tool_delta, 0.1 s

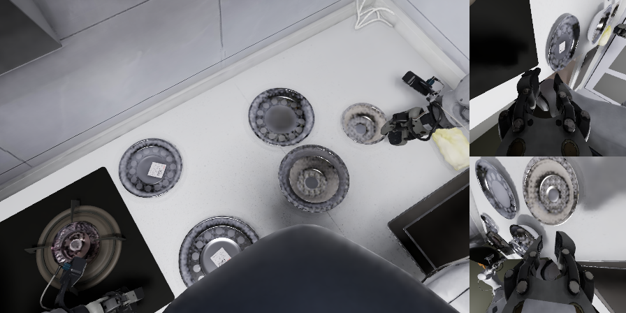R 389 839 407, -47 88 11, 86 48 -19, 23. L -211 826 17, 61 71 37, 60 -71 37, 23. Camera 938, 0 93 38, 100 0 0

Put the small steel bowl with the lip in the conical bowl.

R516512498502502505501 L500500500500500500501
